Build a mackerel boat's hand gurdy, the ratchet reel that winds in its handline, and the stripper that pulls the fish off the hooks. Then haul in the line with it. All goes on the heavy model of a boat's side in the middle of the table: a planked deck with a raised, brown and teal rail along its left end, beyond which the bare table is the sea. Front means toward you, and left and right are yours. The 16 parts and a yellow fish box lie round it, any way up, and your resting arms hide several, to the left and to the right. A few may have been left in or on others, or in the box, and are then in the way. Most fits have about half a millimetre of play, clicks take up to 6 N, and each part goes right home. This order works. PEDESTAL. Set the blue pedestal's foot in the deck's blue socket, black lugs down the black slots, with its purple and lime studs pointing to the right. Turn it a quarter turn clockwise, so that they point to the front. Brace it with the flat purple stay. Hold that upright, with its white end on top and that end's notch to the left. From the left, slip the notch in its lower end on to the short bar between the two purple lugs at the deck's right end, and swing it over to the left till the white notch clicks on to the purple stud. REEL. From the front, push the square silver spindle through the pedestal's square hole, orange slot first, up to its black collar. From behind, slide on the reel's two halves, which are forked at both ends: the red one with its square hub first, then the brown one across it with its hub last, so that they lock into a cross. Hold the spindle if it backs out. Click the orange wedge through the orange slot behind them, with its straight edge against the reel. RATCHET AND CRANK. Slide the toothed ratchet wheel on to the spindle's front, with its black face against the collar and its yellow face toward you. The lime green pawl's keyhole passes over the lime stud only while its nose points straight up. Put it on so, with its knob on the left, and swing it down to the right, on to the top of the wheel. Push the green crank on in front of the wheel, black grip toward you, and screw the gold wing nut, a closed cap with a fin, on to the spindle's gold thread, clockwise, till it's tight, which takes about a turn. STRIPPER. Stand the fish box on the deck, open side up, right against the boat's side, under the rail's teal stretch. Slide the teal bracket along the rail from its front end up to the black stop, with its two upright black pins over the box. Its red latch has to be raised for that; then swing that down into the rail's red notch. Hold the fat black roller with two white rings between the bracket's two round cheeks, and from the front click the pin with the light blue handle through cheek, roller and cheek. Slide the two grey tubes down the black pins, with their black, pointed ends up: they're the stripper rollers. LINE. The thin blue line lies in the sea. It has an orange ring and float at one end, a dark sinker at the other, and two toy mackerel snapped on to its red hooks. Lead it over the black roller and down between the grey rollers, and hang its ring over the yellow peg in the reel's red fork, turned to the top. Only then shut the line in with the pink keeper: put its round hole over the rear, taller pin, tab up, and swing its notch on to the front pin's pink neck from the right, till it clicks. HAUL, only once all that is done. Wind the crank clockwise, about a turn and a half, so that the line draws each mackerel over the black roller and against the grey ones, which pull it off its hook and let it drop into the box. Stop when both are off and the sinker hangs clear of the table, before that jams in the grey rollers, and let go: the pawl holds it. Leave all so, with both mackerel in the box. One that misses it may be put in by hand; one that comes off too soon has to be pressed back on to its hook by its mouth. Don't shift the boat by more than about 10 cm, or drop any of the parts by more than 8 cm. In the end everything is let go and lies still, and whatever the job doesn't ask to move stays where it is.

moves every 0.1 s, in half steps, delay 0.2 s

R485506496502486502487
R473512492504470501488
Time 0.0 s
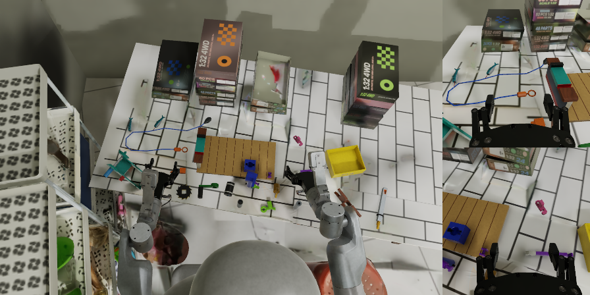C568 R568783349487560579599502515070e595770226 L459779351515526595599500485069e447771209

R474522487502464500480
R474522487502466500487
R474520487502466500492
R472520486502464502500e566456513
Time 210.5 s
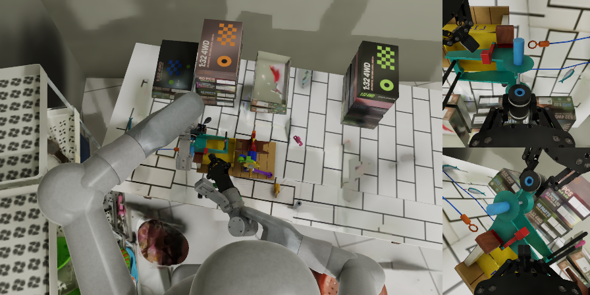C568 R496784361462512592569438537000e592762268 L482769372502598521401500511028e432685299

R469492506
R466496503
R466500503
R466504503498500500500
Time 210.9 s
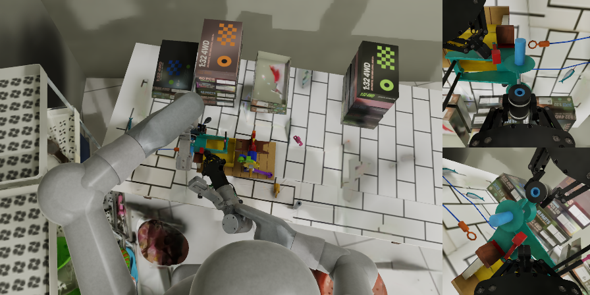C568 R491783363462510592568436535000e588762271 L482769372502598521401500511028e432685299

R468508502
R470514502492500503500
R474516501489500506500
R482510502493500505500
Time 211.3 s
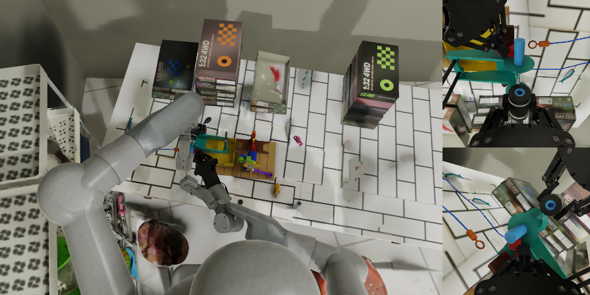C568 R485785364462511592569437536000e582762272 L482769372502598521401500511028e432685299

R486510502494502503500
R486512502492502503500
R486512500492500503500
R490510501494500503500
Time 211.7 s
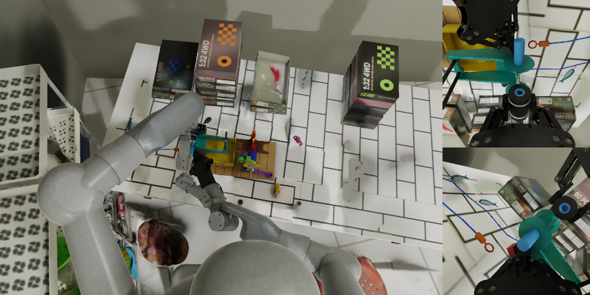C568 R481787364462515592571440538000e578763272 L482769372502598521401500511028e432685299

R492510501
R490512499
R494512499
R496508499
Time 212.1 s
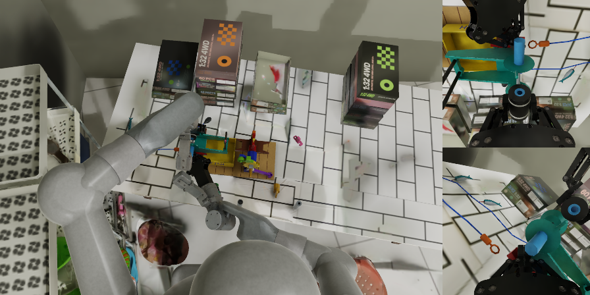C568 R479788365462517591572443540000e576763272 L482769372502598521401500511028e432685299

R498504498
R500504498
R500504498
R500504498
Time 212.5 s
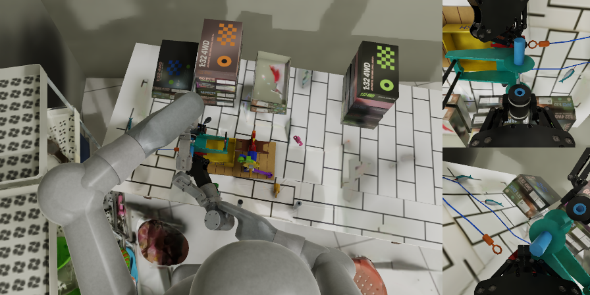C568 R479789365462517591572443540000e575763271 L482769372502598521401500511028e432685299

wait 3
R506498473
R511492444
R508488438507498491514
R503484449514498482514
R500484456519496475526
R496482458521494473517
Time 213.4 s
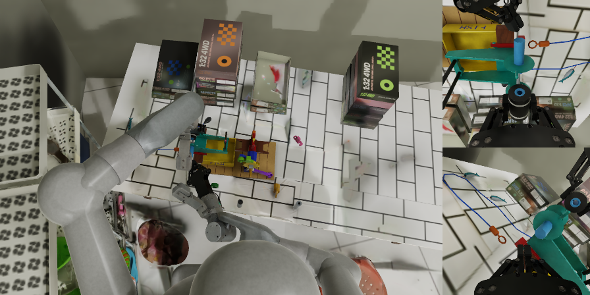C568 R480788355463516592568438539006e579765269 L482769372502598521401500511028e432685299

R495482466523494473510
R496480472525496472500
R496480484524496471500
R495480493524494471500
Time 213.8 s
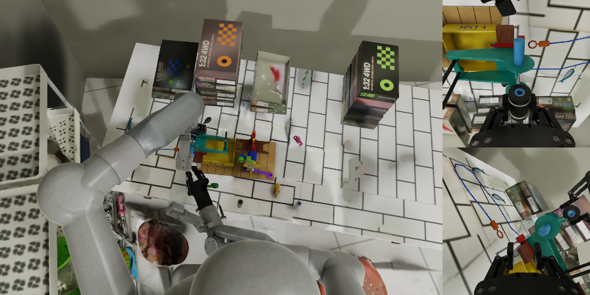C568 R480786347463510592553421530027e580764269 L482769372502598521401500511028e432685299

R495478507525494472500
R498482514524496471500
R499482524523496473500
R495480525519496477500
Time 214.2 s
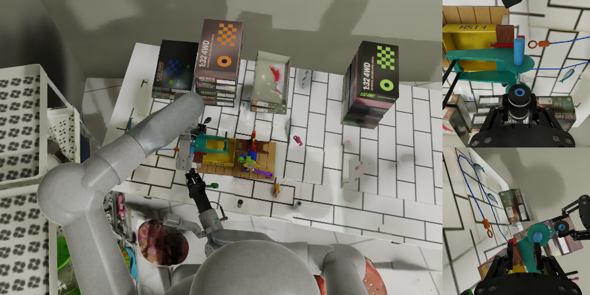C568 R479784345461503592533407517027e580761274 L482769372502598521401500511028e432685299

R497482525516498482500
R496486515509498491500
R498488512509498493500
R498488514511498490500
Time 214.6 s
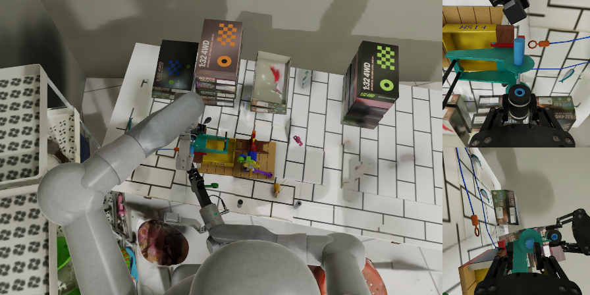C568 R479782349459499591519402507027e580757279 L482769372502598521401500511028e432685299

R498488516511498488500
R498486516511498488500
R498486514511498488500
R497488510507500495500
